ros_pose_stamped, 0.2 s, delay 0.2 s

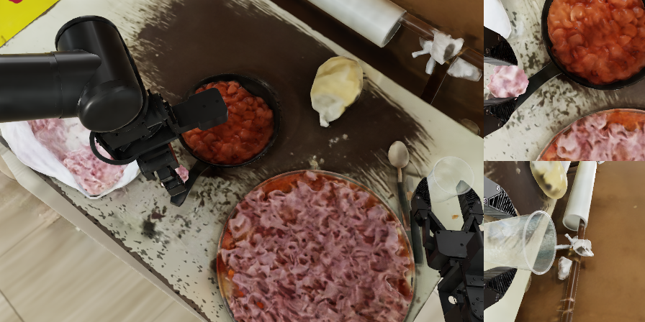R 644 -104 79, 86 43 -27, 44 -90 -1, 60. L 405 323 95, 9 -6 -99, -58 -82 0, 39. Camera 212 60 913, 32 19 -93, 52 -86 0
right_pose: {position: {x: 0.6435, y: -0.1044, z: 0.0793}, orientation: {x: -0.776, y: -0.180, z: -0.588, w: 0.139}}
right_gripper: {position: 0.0598}
left_pose: {position: {x: 0.4052, y: 0.3226, z: 0.0950}, orientation: {x: 0.951, y: -0.303, z: 0.051, w: 0.018}}
left_gripper: {position: 0.0390}

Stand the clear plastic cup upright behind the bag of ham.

right_pose: {position: {x: 0.5916, y: -0.0507, z: 0.0839}, orientation: {x: -0.746, y: -0.283, z: -0.564, w: 0.214}}
right_gripper: {position: 0.0574}
left_pose: {position: {x: 0.4471, y: 0.2013, z: 0.0884}, orientation: {x: 0.950, y: -0.306, z: 0.052, w: 0.016}}
left_gripper: {position: 0.0369}
